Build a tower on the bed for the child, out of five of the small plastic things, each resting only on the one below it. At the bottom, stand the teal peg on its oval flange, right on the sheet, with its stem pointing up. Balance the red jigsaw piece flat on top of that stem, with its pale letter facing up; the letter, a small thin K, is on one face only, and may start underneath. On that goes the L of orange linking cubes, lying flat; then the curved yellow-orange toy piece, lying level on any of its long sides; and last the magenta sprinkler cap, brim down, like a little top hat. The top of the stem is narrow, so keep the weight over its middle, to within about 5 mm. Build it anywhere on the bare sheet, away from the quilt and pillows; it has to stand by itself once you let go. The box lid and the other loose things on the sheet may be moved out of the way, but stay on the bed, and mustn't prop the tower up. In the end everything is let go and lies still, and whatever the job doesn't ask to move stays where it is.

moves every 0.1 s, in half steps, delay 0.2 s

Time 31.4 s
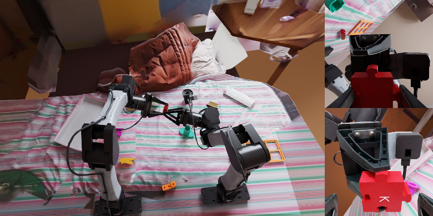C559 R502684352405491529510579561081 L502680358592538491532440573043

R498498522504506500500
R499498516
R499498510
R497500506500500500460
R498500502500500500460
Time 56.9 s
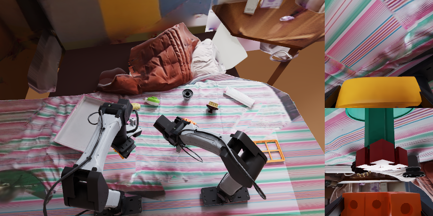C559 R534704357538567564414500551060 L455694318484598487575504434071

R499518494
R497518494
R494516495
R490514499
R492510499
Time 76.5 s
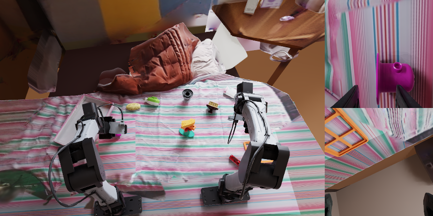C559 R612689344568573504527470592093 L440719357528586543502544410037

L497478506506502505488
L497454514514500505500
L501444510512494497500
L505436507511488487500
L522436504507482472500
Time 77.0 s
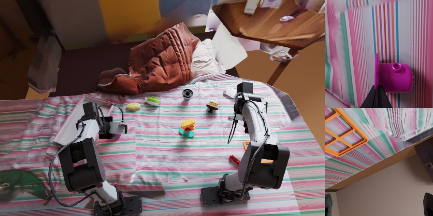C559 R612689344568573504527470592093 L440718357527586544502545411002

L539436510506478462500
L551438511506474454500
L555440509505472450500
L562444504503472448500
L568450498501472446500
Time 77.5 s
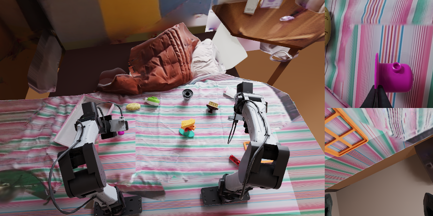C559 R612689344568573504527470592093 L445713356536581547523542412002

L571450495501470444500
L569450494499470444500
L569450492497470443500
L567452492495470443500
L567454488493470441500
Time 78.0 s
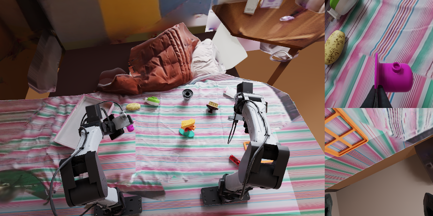C559 R612689344568573504527470592093 L456708356547568556550532420002

L566456486491470441500
L566458484489472441500
L564460484489472441500
L562464486487470443500
L560468484485470442500
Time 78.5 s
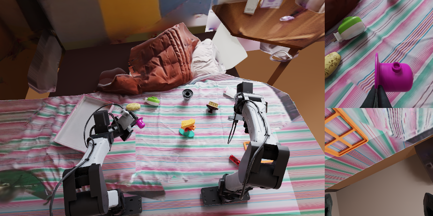C559 R612689344568573504527470592093 L468703356555550567571514431002

L555472487483470442500
L549476489483466444500
L547478492483466446500
L543478494483464446500
L538480500483462448500
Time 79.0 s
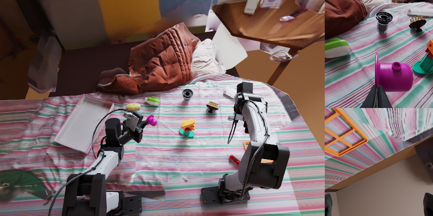C559 R612689344568573504527470592093 L482699353559532574580486442002

L534484501483460448500
L532488503483460448500
L528496507481458450500
L527496509481458450500
L525494510485456450500
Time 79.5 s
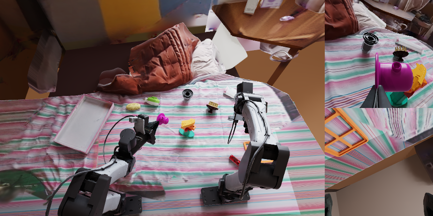C559 R612689344568573504527470592093 L495696350555518581579457456002

L523492510487456451500
L519496510484454452500
L519492512486454453500
L521482514491454449500
L526470521495454447500
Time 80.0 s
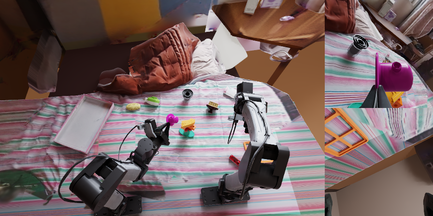C559 R612689344568573504527470592093 L506697347544512589569432475002

L528470521497454447500
L529470517497454447500
L529474515495454447500
L529474513497456445500
L529474511497456445500
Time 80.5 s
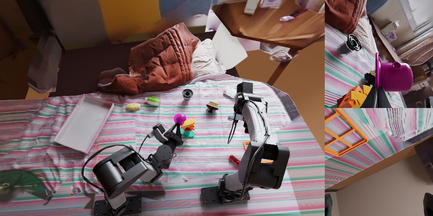C559 R612689344568573504527470592093 L518696347527506596550414492002

L529482509495456447500
L529484507495458449500
L513486507498468462500
L510492505499470464500
L510496505499474468500
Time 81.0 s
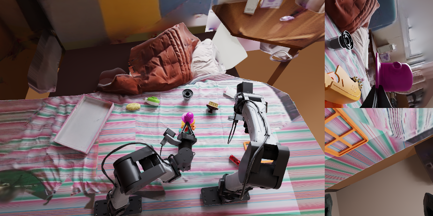C559 R612689344568573504527470592093 L528695346508504600523403502002

L518498504499478470500
L512494503500482476500
L508496505500484482500
L506500505499488486500
L506504505501490488500
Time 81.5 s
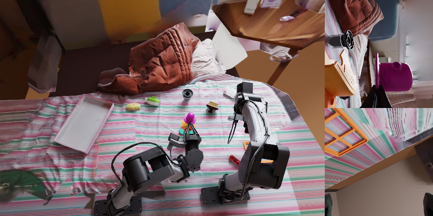C559 R612689344568573504527470592093 L530697346497505600508400506002

L506504505501490488500
L508504505501492490500
L508494505501494490500
L506490505503494492500
L506488505503496494500
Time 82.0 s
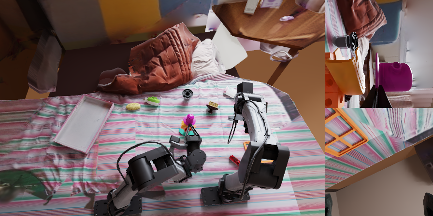C559 R612689344568573504527470592093 L531700346493506600503400507002

L508490505
L508488505
L508488505
L504490502
L502494502
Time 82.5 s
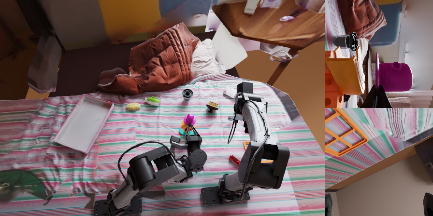C559 R612689344568573504527470592093 L531699347492506600501400506002

hold
hold
hold
hold
hold
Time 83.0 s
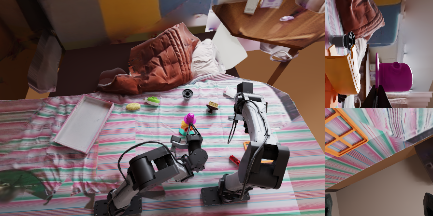C559 R612689344568573504527470592093 L532699347492505600500400505002

L498508498
L496514496
L494520495500500500500
L492518495
L492520495
L492522495
L492524495
L492522495
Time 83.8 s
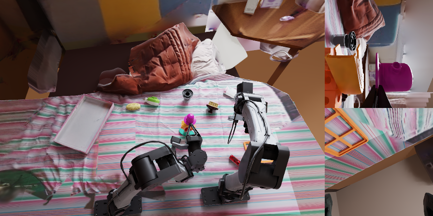C559 R612689344568573504527470592093 L532701347492505600498400505002

L492520495
L492516495
L492514495
L492512495
L492512495
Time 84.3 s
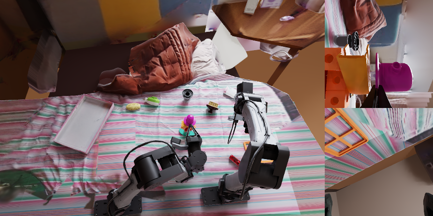C559 R612689344568573504527470592093 L532702347492505600498400505001

L492512495
L492512495
L494508495
L498504498
hold
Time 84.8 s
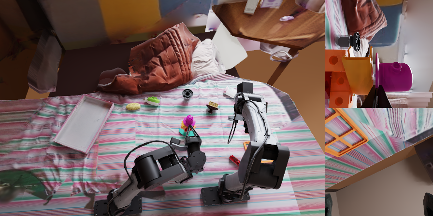C559 R612689344568573504527470592093 L531704346492505600499400505001

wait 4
L500502500
hold
L500502500500500500534
L500500500500500500534
L505498488500500500519
L512498475
L522498456
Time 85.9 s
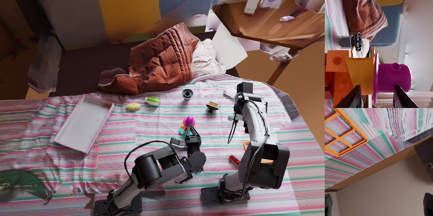C559 R612689344568573504527470592093 L531704346492505600500400505034

L523498448
L519498452
L514498461
L511496471
L510494477
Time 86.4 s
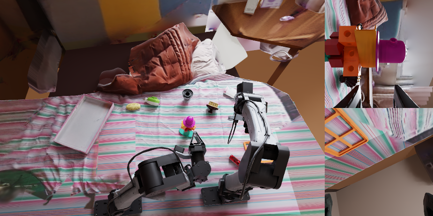C559 R612689344568573504527470592093 L536704336494505600500400506034

L510492483
L511490485
L513490487
L513490487
L515490487
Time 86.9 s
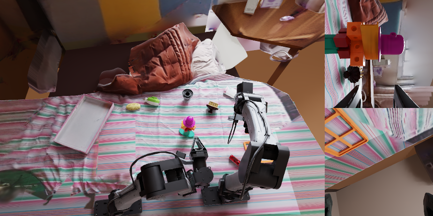C559 R612689344568573504527470592093 L536705331493506600502400506034

L515490489
L513488495
L510488501
L510488503
L510488503
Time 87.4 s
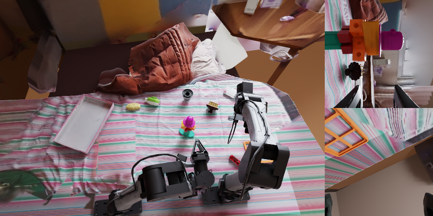C559 R612689344568573504527470592093 L537705329492505600502400506034

L512488503
L510490503
L506494503
hold
hold
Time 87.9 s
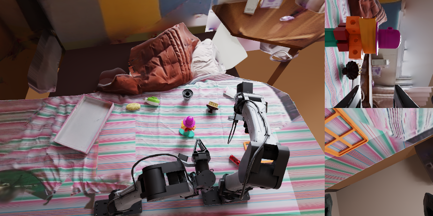C559 R612689344568573504527470592093 L538704329492505600500400505034

hold
hold
hold
hold
hold
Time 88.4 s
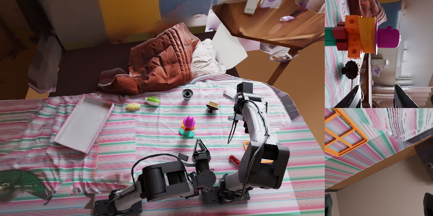C559 R612689344568573504527470592093 L538704329492505600500400505034

hold
hold
hold
hold
hold
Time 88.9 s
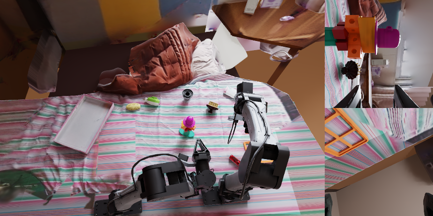C559 R612689344568573504527470592093 L538704329492505600500400505034

hold
hold
hold
hold
hold
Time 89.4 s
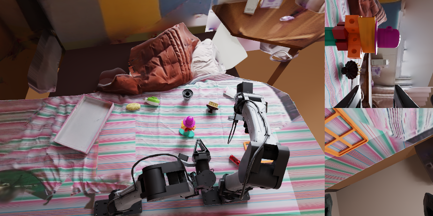C559 R612689344568573504527470592093 L538704329492505600500400505034

done
